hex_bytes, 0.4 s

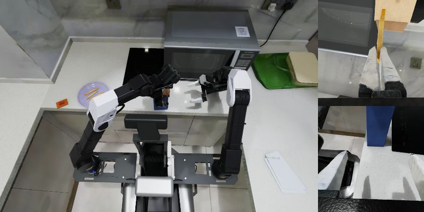R 156 761 511, -94 35 -2, -3 0 100, 97. L 5 619 495, 15 62 77, -99 10 11, 7. Camera 888, -2 87 49, 100 2 0

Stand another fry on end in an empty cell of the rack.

80080080080080080007E84B79E85A82E7FA8CFFD7
